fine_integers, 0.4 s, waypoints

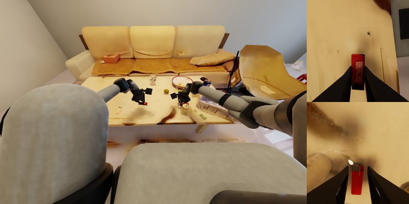R 565 -172 27, -1 9 -100, 99 15 0, 35. L 511 139 95, -5 -36 -93, -99 14 0, 21. Base. Camera 63 61 565, 69 0 -72, 0 -100 -1
56492,-17173,2681,-20028,-23295,-930,3475,51102,13904,9546,18637,-21487,3535,2125,0,0,0

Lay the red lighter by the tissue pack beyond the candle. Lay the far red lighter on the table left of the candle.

55264,-18655,9470,-20959,-21981,-1509,4871,50527,8912,9120,18666,-21430,3446,1500,1,0,17
